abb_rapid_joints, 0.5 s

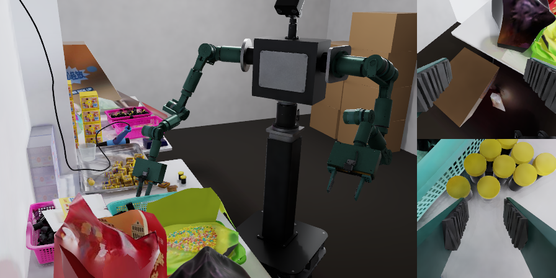R joints -74 70 92 -69 20 57 0, 631 -384 64, 49 6 -87, 11 -99 -1, 39. L joints 66 78 -89 -113 1 91 -17, 550 479 322, 73 1 -68, 1 -100 0, 80. Torso joints 19. Base. Camera 1697 788 909, -75 -56 -34, -60 80 0
T_ROB_R: MoveAbsJ [-74.4,69.6,91.6,-69.3,20.3,56.6,0.4], vmax, fine, tool0;
T_ROB_R: g_MoveTo 39.4;
T_ROB_L: MoveAbsJ [65.8,78.5,-88.7,-112.5,0.9,91.1,-17.2], vmax, fine, tool0;
T_ROB_L: g_MoveTo 80.0;
Set_torso [18.7];
Set_base [0.0,0.0,0.0];

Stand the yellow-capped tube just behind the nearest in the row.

T_ROB_R: MoveAbsJ [-73.1,70.8,91.8,-64.3,18.9,53.7,0.6], vmax, fine, tool0;
T_ROB_R: g_MoveTo 39.1;
